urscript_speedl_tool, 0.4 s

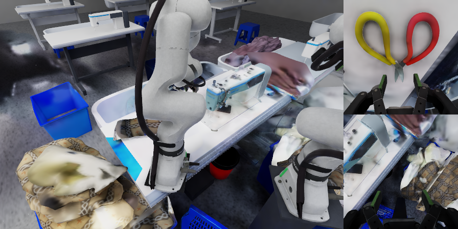R 667 362 753, 9 89 44, 98 0 -20, 86. L 134 709 1102, 23 93 28, -77 0 64, 60. Camera 739, 0 64 77, 100 0 0

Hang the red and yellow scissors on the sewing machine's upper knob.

speedl(in_tool([0.000, 0.000, 0.000, 0.00, 0.00, 0.00]), a=5) # right
rq_move(0) # right
speedl(in_tool([0.009, -0.001, 0.023, 0.00, 0.00, 0.00]), a=5) # left
rq_move(79) # left
